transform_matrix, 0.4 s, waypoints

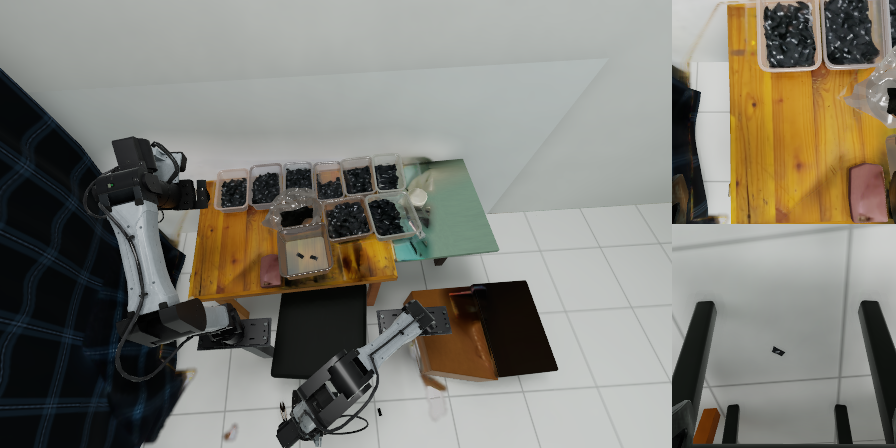R -180 46 262, 22 -1 -98, 10 99 1, 97. L 275 316 799, 51 3 -86, 2 -100 -3, 98. Camera -178 -47 1428, 49 -1 -87, -6 -100 -2
right matrix: -0.970 0.102 0.221 -0.180 0.102 0.995 -0.012 0.046 -0.221 0.011 -0.975 0.262; gripper: 0.097
left matrix: 0.860 0.017 0.509 0.275 0.001 -1.000 0.031 0.316 0.510 -0.026 -0.860 0.799; gripper: 0.098

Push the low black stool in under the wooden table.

right matrix: -0.968 0.102 0.230 -0.177 0.098 0.995 -0.027 0.042 -0.232 -0.004 -0.973 0.262; gripper: 0.098
left matrix: 0.860 0.017 0.510 0.275 0.001 -1.000 0.031 0.316 0.510 -0.026 -0.860 0.799
